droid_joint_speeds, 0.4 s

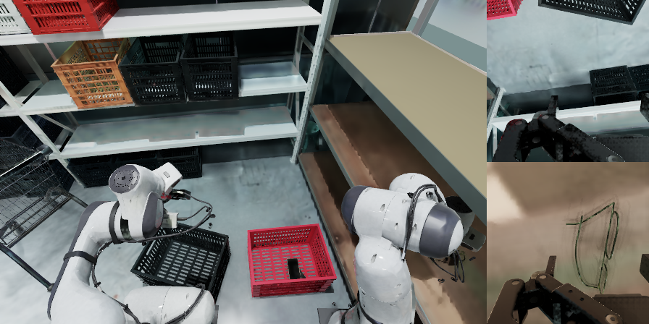R joints 59 27 -104 -155 24 161 28, 258 -693 683, -4 -37 -93, 100 -9 0, 88. L joints -1 -64 11 -161 8 125 3, 343 359 912, 46 0 -89, 1 100 1, 87. Camera -129 78 1607, 68 3 -73, 3 -100 -1

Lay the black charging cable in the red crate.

[-0.30, -0.11, 0.24, 0.05, -0.07, 0.10, 0.00, 0.00, 0.00, 0.00, 0.00, 0.00, 0.00, 0.00, 0.00, 0.00]
